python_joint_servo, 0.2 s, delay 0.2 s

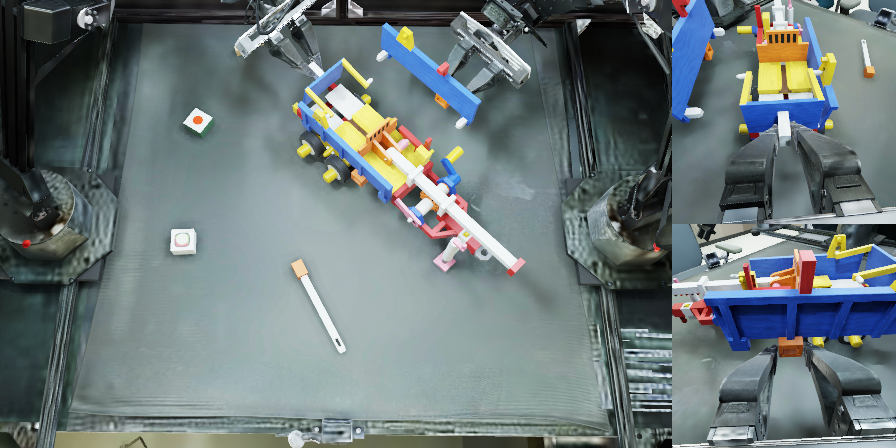R joints -69 25 24 64 91 -141, 205 -177 108, -66 70 -27, 73 69 -2, 24. L joints 53 30 -3 -63 83 118, 235 45 127, -64 -63 -45, -70 71 0, 11. Camera -362 5 993, 35 0 -93, 1 -100 0
right.servo_j([-1.200, 0.438, 0.421, 1.111, 1.595, -2.468])
right.gripper.move(0.024)
left.servo_j([0.920, 0.529, -0.050, -1.106, 1.447, 2.066])
left.gripper.move(0.011)

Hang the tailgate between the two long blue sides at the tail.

right.gripper.move(0.000)
left.servo_j([0.923, 0.488, -0.002, -1.105, 1.443, 2.081])
left.gripper.move(0.000)
